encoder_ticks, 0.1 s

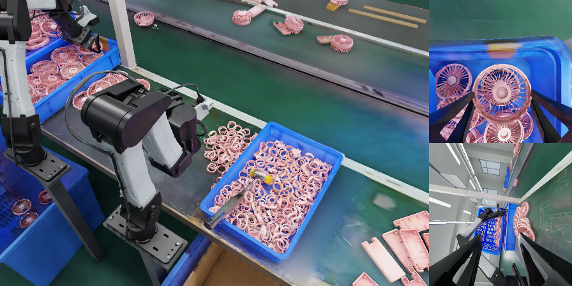R joints 1 90 11 79 -56 82, 293 -66 169, 55 84 1, 13 -7 -99, 62. L joints 31 123 98 -44 11 26, 443 443 82, 41 2 -91, 6 -100 0, 88. Camera -215 -559 775, 55 36 -75, 55 -84 0
2059,3071,2177,2952,1413,2986,62,2404,3443,3163,1552,2174,2344,88

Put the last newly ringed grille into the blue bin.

2059,3071,2177,2952,1413,2986,62,2406,3455,3141,1571,2180,2357,77
